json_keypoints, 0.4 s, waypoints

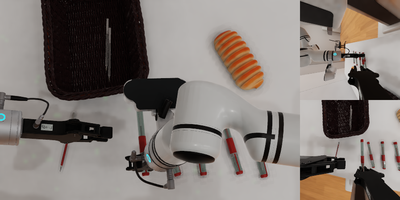R 249 20 74, -1 21 -98, 12 -97 -21, 13. L 292 93 155, 2 -93 -38, -2 38 -93, 23. Camera 150 -2 848, 28 2 -96, 2 -100 -1
{"right": {"points": [250.9, -4.8, 191.0, 247.4, 36.2, 77.1, 251.1, 4.5, 70.2]}, "left": {"points": [289.4, 204.0, 199.8, 292.0, 100.8, 134.9, 292.8, 84.8, 174.5]}}

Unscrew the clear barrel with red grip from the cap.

{"right": {"points": [232.3, -82.0, 201.4, 229.1, 11.8, 125.9, 230.1, -2.0, 111.4]}, "left": {"points": [288.7, 166.0, 195.6, 290.8, 62.8, 130.8, 291.6, 46.7, 170.7]}}
